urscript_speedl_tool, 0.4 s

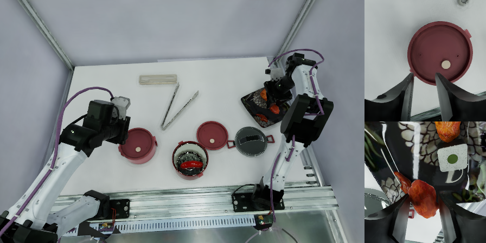R 412 800 516, -12 98 15, 97 8 24, 43. L -234 706 324, 17 81 56, 95 1 -31, 34. Camera 876, -1 88 47, 100 1 0

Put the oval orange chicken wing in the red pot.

speedl(in_tool([-0.084, -0.230, -0.066, -0.04, 0.06, 0.06]), a=5) # right
rq_move(255) # right
speedl(in_tool([0.000, 0.000, 0.000, 0.00, 0.00, 0.00]), a=5) # left
rq_move(159) # left
